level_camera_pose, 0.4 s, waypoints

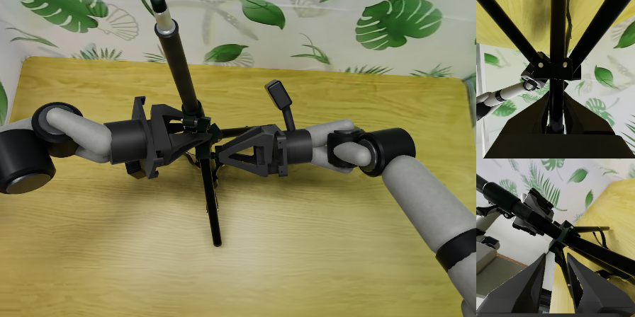R -24 517 169, -99 -1 -10, -7 83 55, 35. L -60 471 192, 87 38 30, -33 1 94, 22. Camera 696, -1 95 30, 100 1 0
R494629292401499490493583555035 L485618298587538530467501594022

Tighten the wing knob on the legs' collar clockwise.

R508627293401500490494579561036 L485617298587538530467501594000
